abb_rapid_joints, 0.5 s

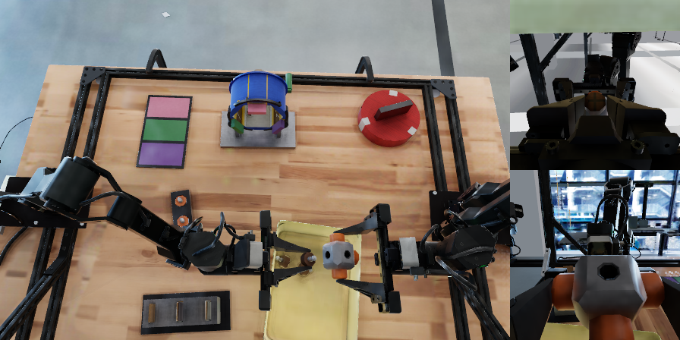R joints 42 81 12 73 41 -3, -129 -147 209, -2 100 5, 100 2 1, 76. L joints -19 131 61 75 -21 3, -129 -92 151, 3 -100 8, 100 3 1, 24. Camera -232 -10 863, 37 3 -93, 4 -100 -1
T_ROB_R: MoveAbsJ [41.9,80.8,11.7,72.9,40.7,-3.2], vmax, fine, tool0;
T_ROB_R: g_MoveTo 75.8;
T_ROB_L: MoveAbsJ [-18.9,130.9,61.5,75.1,-20.8,2.8], vmax, fine, tool0;
T_ROB_L: g_MoveTo 24.1;

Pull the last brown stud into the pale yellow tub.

T_ROB_R: g_MoveTo 35.3;
T_ROB_L: MoveAbsJ [-18.9,131.0,61.5,75.1,-20.8,2.8], vmax, fine, tool0;
T_ROB_L: g_MoveTo 50.3;
